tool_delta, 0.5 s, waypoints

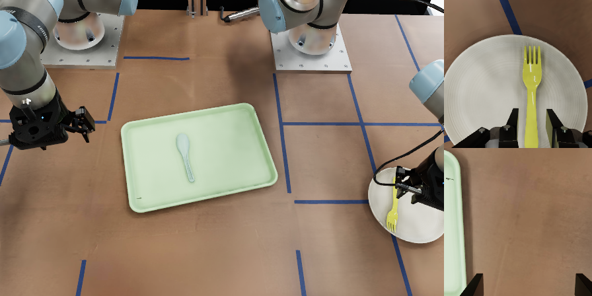R -315 672 389, 0 100 0, -97 0 -24, 87. L 478 730 302, 0 100 0, -93 0 38, 30. Camera 801, 4 87 50, 100 -5 0

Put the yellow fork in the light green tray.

R500500500500500500501 L499501549500500499499
